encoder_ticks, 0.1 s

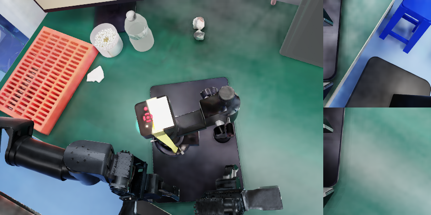R joints 25 -21 24 -121 -80 -4 -75, 283 -186 22, 36 -13 -92, -83 -49 -25, 83. L joints -24 43 -84 -120 -45 8 -57, 165 -9 27, -11 -44 -89, -43 83 -36, 83. Camera 222 -145 850, 22 30 -93, 40 -90 -19
2329,1810,2317,675,1136,1998,1197,83,1775,2540,1097,678,1532,2141,1401,83

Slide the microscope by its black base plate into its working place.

2331,1811,2319,672,1137,1998,1196,80,1775,2540,1097,678,1532,2141,1401,80
